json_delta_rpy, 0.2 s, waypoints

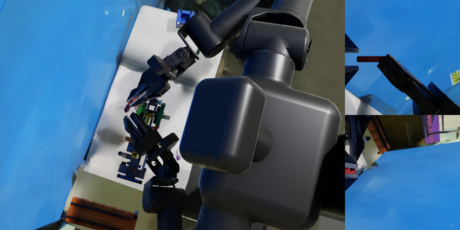R 313 -76 214, 53 79 -31, 82 -57 -4, 8. L 310 -25 169, 82 -58 -2, -51 -70 -50, 20. Camera 124 99 1150, 6 -18 -98, -95 -32 0

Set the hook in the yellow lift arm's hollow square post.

{"right": {"position": {"x": 6.0, "y": -21.7, "z": 8.5}, "rotation": {"roll": -1.7, "pitch": 0.2, "yaw": 2.0}, "grip": 0.00}, "left": {"position": {"x": -0.5, "y": -0.2, "z": 0.9}, "rotation": {"roll": 0.2, "pitch": -0.2, "yaw": -0.2}, "grip": 0.20}}
